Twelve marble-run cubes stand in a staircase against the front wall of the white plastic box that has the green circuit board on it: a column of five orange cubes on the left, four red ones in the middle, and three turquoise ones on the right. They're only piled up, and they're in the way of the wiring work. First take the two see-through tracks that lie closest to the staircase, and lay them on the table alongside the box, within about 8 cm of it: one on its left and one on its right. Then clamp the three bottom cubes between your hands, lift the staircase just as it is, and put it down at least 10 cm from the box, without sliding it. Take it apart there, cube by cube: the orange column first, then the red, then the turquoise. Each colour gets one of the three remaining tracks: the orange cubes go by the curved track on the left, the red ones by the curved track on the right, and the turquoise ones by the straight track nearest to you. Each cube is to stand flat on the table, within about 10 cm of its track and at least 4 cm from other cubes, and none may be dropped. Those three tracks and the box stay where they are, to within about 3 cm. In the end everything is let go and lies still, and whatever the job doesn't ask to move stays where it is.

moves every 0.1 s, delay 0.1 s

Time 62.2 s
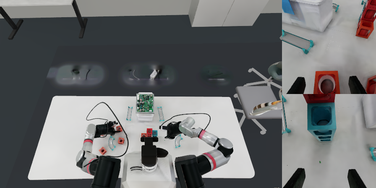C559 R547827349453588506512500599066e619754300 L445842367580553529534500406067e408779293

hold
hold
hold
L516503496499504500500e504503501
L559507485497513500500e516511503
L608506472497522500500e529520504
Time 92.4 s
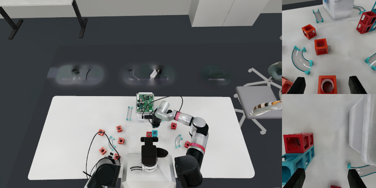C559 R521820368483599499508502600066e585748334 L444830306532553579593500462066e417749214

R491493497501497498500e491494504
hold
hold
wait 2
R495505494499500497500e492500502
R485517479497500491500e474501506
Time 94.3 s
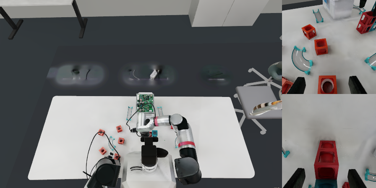C559 R508831350517599500504500600066e555745339 L444830306532553579593500462066e417749214

R504512499e495494501
R504512499e493492501
R506511502
R504511500
R503511499
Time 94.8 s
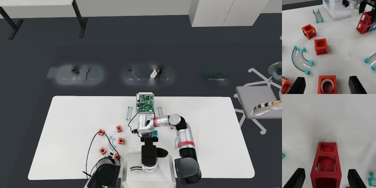C559 R510837350517599500504500600066e554745339 L444830306532553579593500462066e417749214

R502510499500501499491
R502509500500501499491
R502505500500500500469
R501502500500500500474
R500501500500500500486
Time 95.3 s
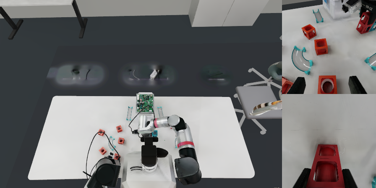C559 R511841350518598500505500600046e554747338 L444830306532553579593500462066e417749214

R500501500500500500488
R494499500500500500488
R489497500500500500488
R490492499
R495488500
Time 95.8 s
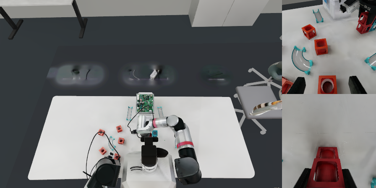C559 R508840350518598500505500600045e552747338 L444830306532553579593500462067e417749214

R497486500
R498486500e499485503
R499486500e499484503
R500486501
R500487501
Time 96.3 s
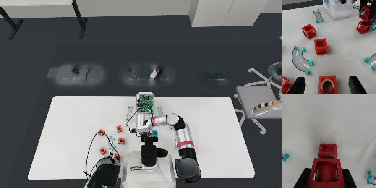C559 R507833349518598500505500600045e551741339 L444830306532553579593500462067e417749214

R499486500
R500486500
R500486500
R500486500e499483502
R500486500e499481501
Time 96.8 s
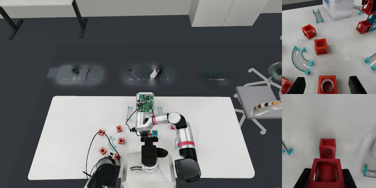C559 R507826349518598499505500600045e553737340 L444830306532553579593500462066e417749214

R501486501
R500486500
R500486500
R500486500
R500486500
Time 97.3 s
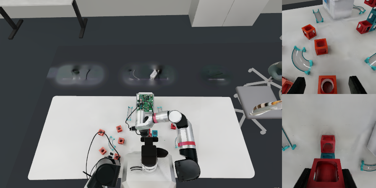C559 R507819350518598500505500600045e553730340 L444830306532553579593500462066e417749214

R499486500
R500486500
R500486500
R500486500e500486499
R499486499e500485499
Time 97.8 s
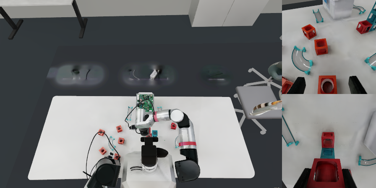C559 R507812350518598499505500600045e554726340 L444830306532553579593500462066e417749214

R500486500
R501486500
R500485500
R500486500
R500486500
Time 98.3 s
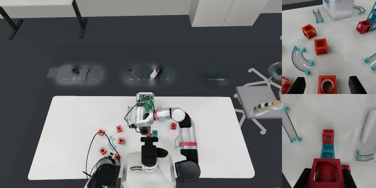C559 R507805350518598500505500600045e554720340 L444830306532553579593500462066e417749214

R500486500
R499492500
R500497499
hold
hold
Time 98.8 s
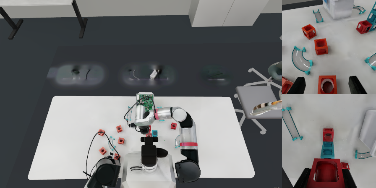C559 R507801350518598500505499600045e556718340 L444830306532553579593500462067e417749214

hold
R503502503499500501490e505503501
R511508513498502504490e518510502
R525519526498504507490e534520503
R543529536498506508490e549528500
R564538538498508507490e559533494
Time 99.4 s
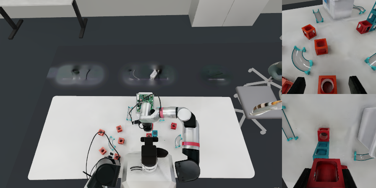C559 R514806357510599497507502600045e566724339 L444830306532553579593500462067e417749214

R586544536499510505490e565534485
R605548527501510501490e566532476
R618547514501509496490e562526469
R620541499500507493490e554519466
R610532490500506492490e544511467
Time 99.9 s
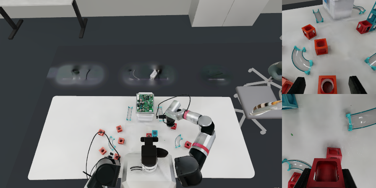C559 R564828371508600497520502598045e596738330 L444830306532553579593500462067e417749214

R588521486500504492490e532506473
R554511489500502494490e519502483
R520504495e507501493
R503501500
hold
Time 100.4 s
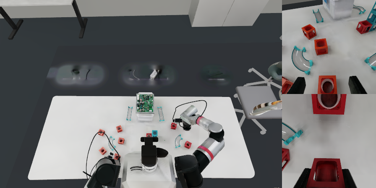C559 R595836366517598496525500597045e609741320 L444830306532553579593500462067e417749214

hold
hold
R501505500
R501510500
R500513499
R500514499
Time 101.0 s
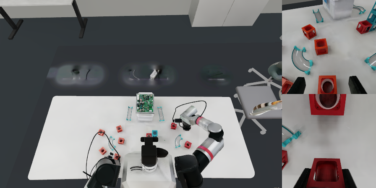C559 R595838366517598496525499597045e608743320 L444830306532553579593500462067e417749214

R500513499
R501513499
R501513499
R500513499
R500513500
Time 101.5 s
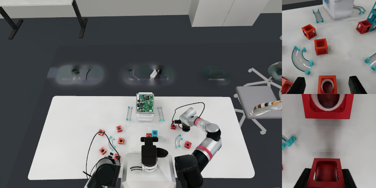C559 R595845366517598496525499597045e606746321 L444830306532553579593500462067e417749214

R501513500
R501512499
R500511499
R500509499
R501508500
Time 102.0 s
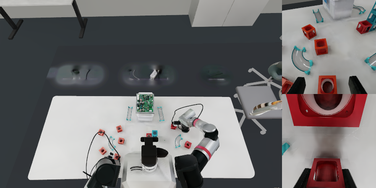C559 R595851366517598496525499597045e604750322 L444830306532553579593500462067e417749214

R501505500500500500523
R500502499500500500523
R500501499500500500516
hold
R500495499
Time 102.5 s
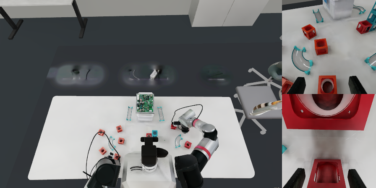C559 R595852366517598496525499597066e603751322 L444830306532553579593500462067e417749214

R500491499
R500488501
R499487501
R499487501
R499487501
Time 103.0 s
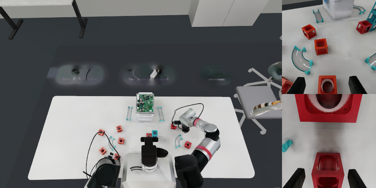C559 R595847366517598496525499597067e605748321 L444830306532553579593500462067e417749214

R499487501
R499487501
R499492500
R499497500
hold
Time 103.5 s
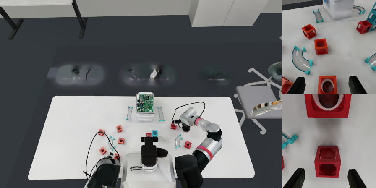C559 R595842366517598496525499597067e606745321 L444830306532553579593500462067e417749214

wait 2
R474495507501499504500e493500507
R410481520503495512500e474499522
R343459523504490519500e452495536
R391468513503491513500e465495524
R394460497502489512500e462490522
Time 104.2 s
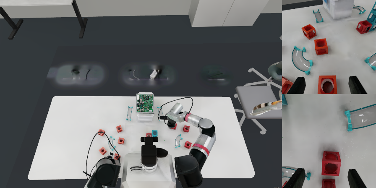C559 R556833373500600501518499598067e595743330 L444830306532553579593500462067e417749214

R380451481500489512500e452485524
R393454479501487511500e456485519
R463482489501495503500e482493507
R494497498
hold
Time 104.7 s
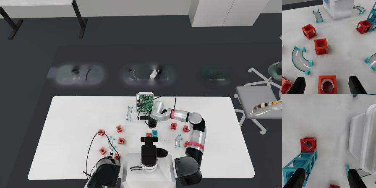C559 R516816367486599501504500600067e579738338 L444830306532553579593500462067e417749214

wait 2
R495501495499499498500e492498502
R484503480497499492500e474494507
R477504464496499485500e455489509
R479503460499498480500e445485507
R488501467502499480500e449484503
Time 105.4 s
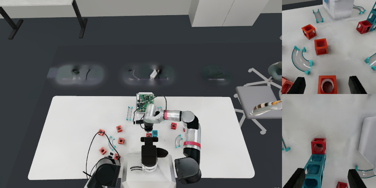C559 R510817357501600497505503600067e568736340 L444830306532553579593500462067e417749214

R495500480503499486500e465489500
R500500493502499494500e486495499
hold
hold
hold
